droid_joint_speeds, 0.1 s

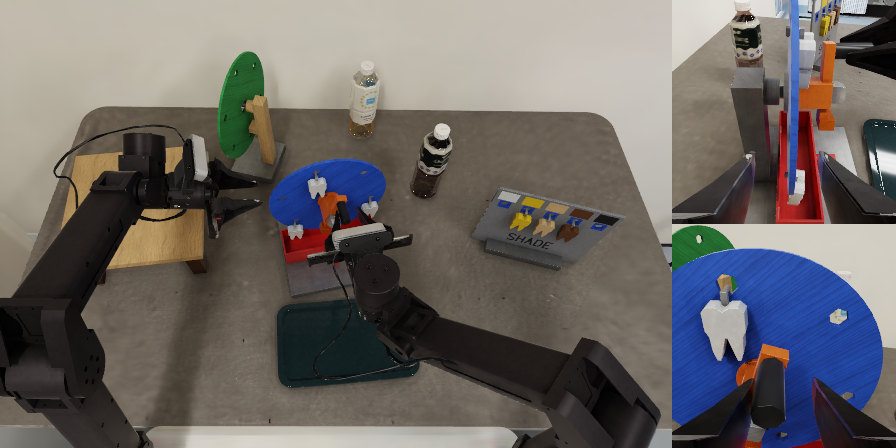R joints 48 94 50 37 35 4, 393 -27 221, 96 22 -15, 22 -98 0, 34. L joints -1 106 87 -35 64 53, 429 139 225, 22 -90 -37, -97 -24 0, 38. Camera 1 3 873, 50 -1 -87, 0 -100 1

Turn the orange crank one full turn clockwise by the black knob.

[0.29, -0.41, -0.34, -0.07, 0.27, 0.04, 0.62, 0.00, 0.00, 0.00, 0.00, 0.00, 0.00, 0.59]
